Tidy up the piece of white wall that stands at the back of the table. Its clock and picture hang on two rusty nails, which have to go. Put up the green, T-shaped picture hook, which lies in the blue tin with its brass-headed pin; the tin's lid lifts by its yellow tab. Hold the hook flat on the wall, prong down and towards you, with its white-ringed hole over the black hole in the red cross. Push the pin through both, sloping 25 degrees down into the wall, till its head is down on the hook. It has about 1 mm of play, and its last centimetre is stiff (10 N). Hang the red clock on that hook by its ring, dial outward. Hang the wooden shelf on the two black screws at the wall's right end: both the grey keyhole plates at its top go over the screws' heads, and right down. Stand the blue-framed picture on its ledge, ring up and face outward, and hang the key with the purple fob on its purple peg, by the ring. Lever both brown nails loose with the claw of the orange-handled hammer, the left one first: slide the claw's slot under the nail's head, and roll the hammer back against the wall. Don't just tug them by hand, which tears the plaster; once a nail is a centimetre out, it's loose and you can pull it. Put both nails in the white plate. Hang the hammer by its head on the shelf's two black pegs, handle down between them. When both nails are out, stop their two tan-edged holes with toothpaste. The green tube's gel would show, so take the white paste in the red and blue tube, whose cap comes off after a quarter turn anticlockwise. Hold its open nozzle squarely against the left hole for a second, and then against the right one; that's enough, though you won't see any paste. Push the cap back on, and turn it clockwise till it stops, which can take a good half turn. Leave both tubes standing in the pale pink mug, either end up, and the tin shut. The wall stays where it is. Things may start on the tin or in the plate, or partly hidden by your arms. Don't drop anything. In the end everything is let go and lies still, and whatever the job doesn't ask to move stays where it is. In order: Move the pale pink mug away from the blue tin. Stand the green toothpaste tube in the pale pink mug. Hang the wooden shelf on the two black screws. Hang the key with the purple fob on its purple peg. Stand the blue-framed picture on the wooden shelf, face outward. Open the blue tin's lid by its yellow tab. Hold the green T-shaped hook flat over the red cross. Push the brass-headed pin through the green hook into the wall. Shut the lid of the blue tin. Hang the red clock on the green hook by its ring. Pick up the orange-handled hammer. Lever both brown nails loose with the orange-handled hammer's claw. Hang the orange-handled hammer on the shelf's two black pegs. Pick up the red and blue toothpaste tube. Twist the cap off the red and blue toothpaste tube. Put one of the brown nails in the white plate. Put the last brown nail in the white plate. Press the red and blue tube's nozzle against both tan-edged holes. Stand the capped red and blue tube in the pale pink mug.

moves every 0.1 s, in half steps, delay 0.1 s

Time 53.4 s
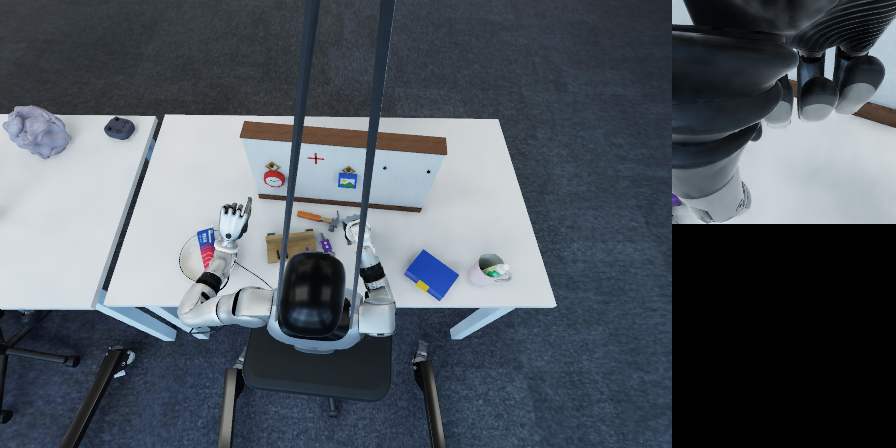C561 R515747373470593479478515597038e536733319 L441712381542519589521403510032e417714306

L492484501504498502500
L490484503504498502500
L490486503504498502500
L490486503506496502500
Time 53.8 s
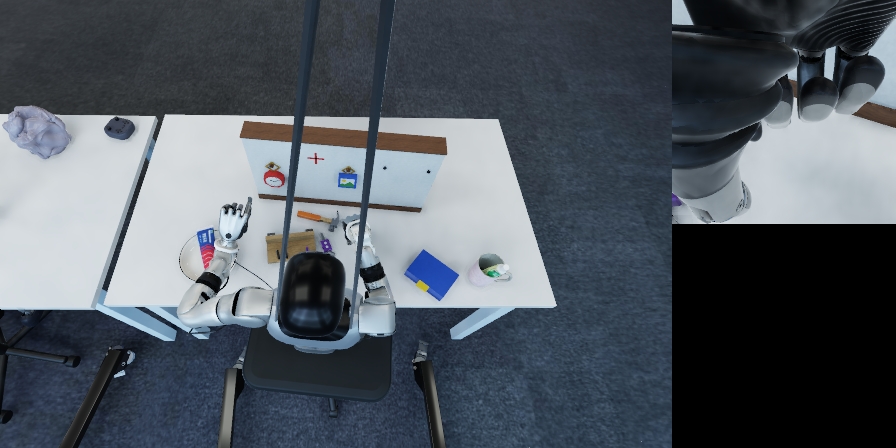C561 R515747373470593479478515597038e536733319 L441712381543519588522403510032e417714306

R494500502500498502500e500500502 L490486503506496502500
R472494506503492508500e499496508 L490484503506496502500
R441488511503484518500e495490518 L492484503506496502500
R406486509502474526500e490484527 L492484503506496502500
